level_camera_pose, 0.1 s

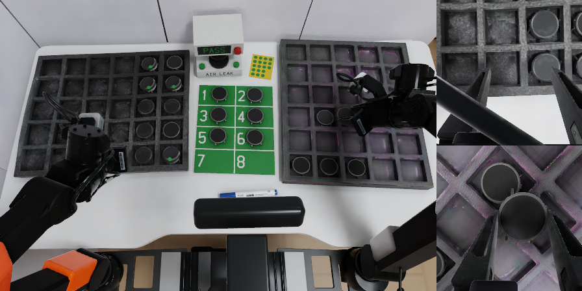R 320 725 353, -37 84 40, 75 2 66, 46. L -252 666 246, 0 77 64, 100 0 1, 59. Camera 790, -1 94 35, 100 2 0
R580681338463584540575502566046 L437667311500577564600500501059

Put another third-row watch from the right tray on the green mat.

R564679333463584540574501567034 L437667311500577564600500501060
